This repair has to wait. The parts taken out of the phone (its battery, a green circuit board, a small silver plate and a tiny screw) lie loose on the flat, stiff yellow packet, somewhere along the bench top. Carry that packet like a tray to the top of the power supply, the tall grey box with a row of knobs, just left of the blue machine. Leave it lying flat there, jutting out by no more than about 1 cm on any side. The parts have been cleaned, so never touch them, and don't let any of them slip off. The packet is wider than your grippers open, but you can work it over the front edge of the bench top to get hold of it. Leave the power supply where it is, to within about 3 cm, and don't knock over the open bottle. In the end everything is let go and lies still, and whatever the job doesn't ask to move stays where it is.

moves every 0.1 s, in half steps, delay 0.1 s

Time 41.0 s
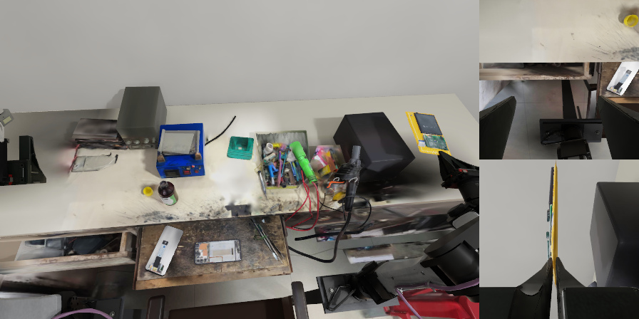C558 R652641352506502600499600498003 L377628315495588547600501510087

R439458515506506499498
R443464513506504501498
R439464511506504501498
R435466511506506501498
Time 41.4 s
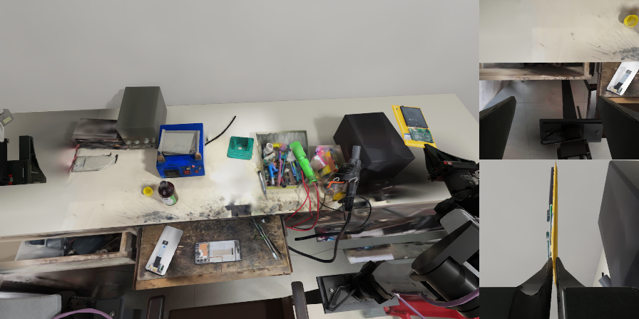C558 R641638355504502600500600498003 L377628315495588547600501510087

R441468509506506501498
R441466509506506501498
R439470507506506501498
R441474505506506501498
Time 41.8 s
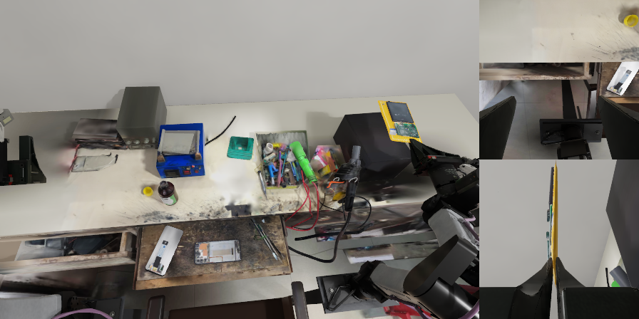C558 R629636358502502600500600498003 L377628315495588547600501510087

R440472503508506501498
R438474503508506503498
R444478501506506503498
R444478499506508503498
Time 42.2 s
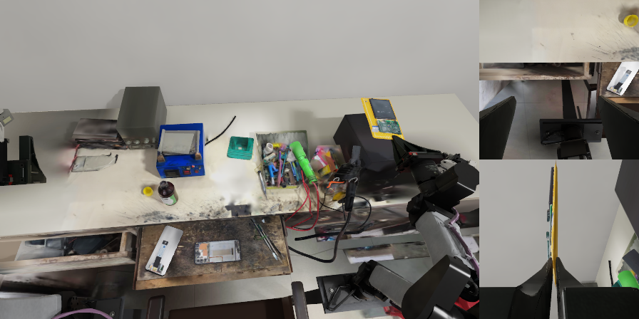C558 R616635360499502600501600498003 L377628315495588547600501510087

R440480499506508503498
R446480497508508503498
R446480497508508505498 L508502503502498496500
R444484497506508504498 L516502503503498492500
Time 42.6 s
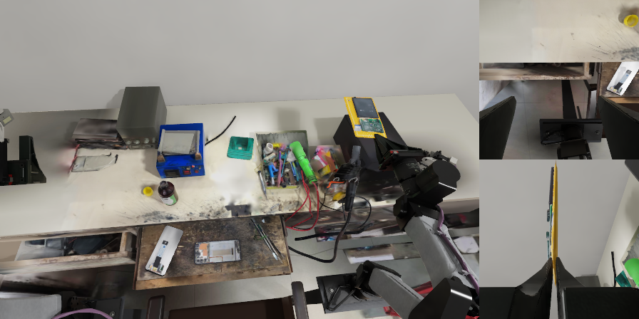C558 R603635360497502600501600498003 L377628315495588547600501510087

R448484496506508504498 L518504504503498492500
R448482496508508505498 L538506507506494482495
R444484495508510505498 L555508511510492473495
R450484496505510506498 L560506507511490471500
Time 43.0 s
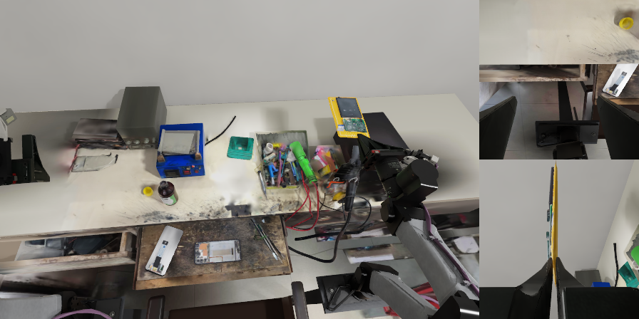C558 R590635360495503600501600497003 L380629316497587548599497511084

R452482496507510507498 L566502506513490467500
R450480498507510507498 L572502508515488463500
R454482498507510507498 L568504506513488465500
R452484500507510509498 L570504504511488463492
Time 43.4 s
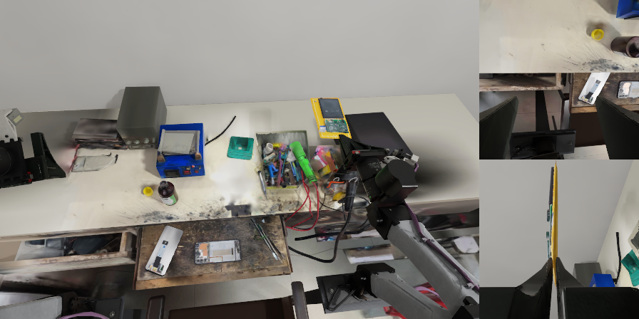C558 R577636360493503600502600497003 L388631319507583555597483514083

R448488504505510508498 L572504506511486461492
R453488504503510508498 L566504504509488463495
R451484506505510508498 L568504502507488460500
R447472506509510511498 L570504504509488461500
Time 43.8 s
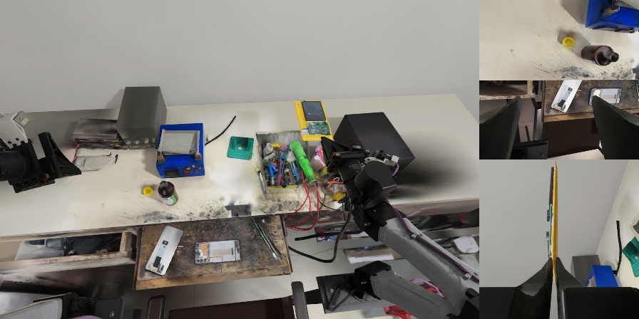C558 R565639359491504600503600496003 L397632321516577561593467518075

R449464506509508511498 L564504501507488462500
R447458510509508511498 L564504499507488462493
R443450511511508513498 L566504502507488460493
R445452509511508513498 L560504499505490462500
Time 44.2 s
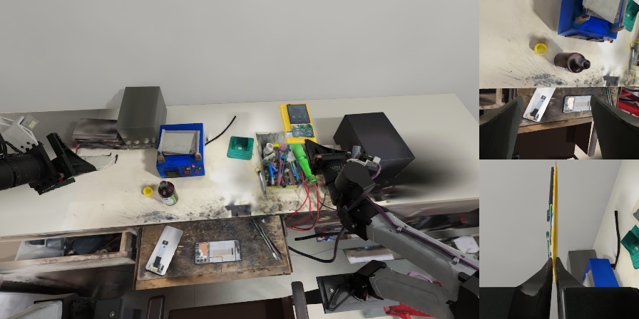C558 R553641359490506599504600495003 L407633323525569568585451519070

R443456509511508513498 L560506499505488460500
R439456509511508515498 L562506503507488460500
R445458509509506515498 L558506499503488462500
R441460509509506515498 L558506499503488462493
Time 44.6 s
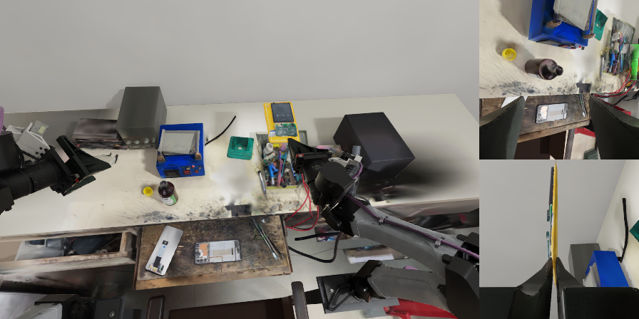C558 R541641359488505599505600496003 L416634325532559574575436518068

R437458511509506515498 L558508501505486460492
R439458509509506515498 L550510500503488464500
R437462507507504515498 L548512502501484464500
R433460508507506517498 L550512506503484464500
